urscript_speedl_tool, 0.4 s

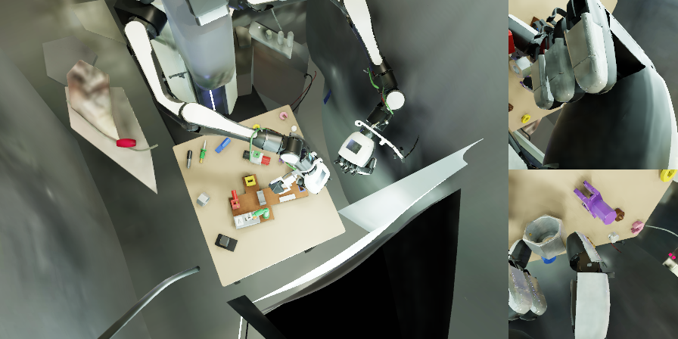R 161 1430 429, 13 67 73, -65 -50 57, 39, tips 43 106 67, 46 41 73, 22 75 5, 35 74 -9, 46 75 -28. L 326 1330 398, -13 99 11, -71 -2 -70, 14, tips 40 -94 70, 39 -52 72, 22 -73 14, 36 -74 -2, 51 -73 -16. Camera 1452, 0 96 28, 100 0 0

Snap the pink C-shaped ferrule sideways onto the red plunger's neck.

speedl(in_tool([-0.054, 0.058, -0.101, -0.01, 0.23, -0.11]), a=5) # right
rq_move(168) # right
set_thumb([0.000, -0.002, 0.000]) # right
set_index([0.000, 0.000, 0.000]) # right
set_middle([0.000, 0.000, 0.000]) # right
set_ring([0.000, 0.000, 0.000]) # right
set_little([0.000, 0.000, 0.000]) # right
speedl(in_tool([0.001, -0.001, 0.000, 0.00, 0.00, 0.00]), a=5) # left
rq_move(249) # left
set_thumb([0.000, 0.000, 0.000]) # left
set_index([0.000, 0.000, 0.000]) # left
set_middle([0.000, 0.000, 0.000]) # left
set_ring([0.000, 0.000, 0.000]) # left
set_little([0.000, 0.000, 0.000]) # left
